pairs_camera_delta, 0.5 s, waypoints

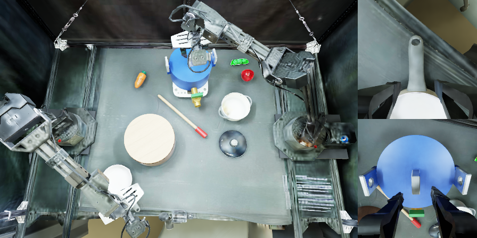R 51 -249 848, 2 30 95, 99 -17 3, 43. L -188 290 815, 1 29 96, -78 60 -17, 42. Camera 924, 0 -29 -96

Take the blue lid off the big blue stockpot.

R: position x=+1 y=+4 z=+32 rotation rx=+0.2 ry=-0.2 rz=+0.0 grip=+1 | L: position x=+0 y=+0 z=+0 rotation rx=+0.0 ry=+0.0 rz=+0.0 grip=+1
